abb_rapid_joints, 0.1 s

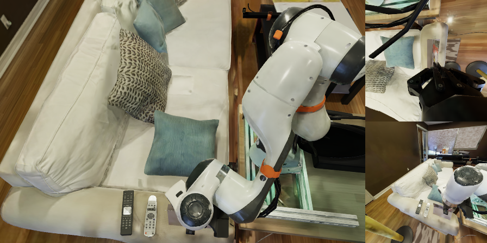R joints 45 1 6 -139 -14 129 59, 301 318 582, 2 -24 -97, -2 97 -24, 3. Camera 303 558 1486, 6 -56 -83, -99 -11 0
MoveAbsJ [44.6,0.8,6.3,-139.3,-13.6,129.3,59.0], vmax, fine, tool0;
g_MoveTo 3.3;

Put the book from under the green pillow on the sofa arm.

MoveAbsJ [46.6,8.8,8.5,-132.5,-12.5,128.9,64.3], vmax, fine, tool0;
g_MoveTo 0.0;
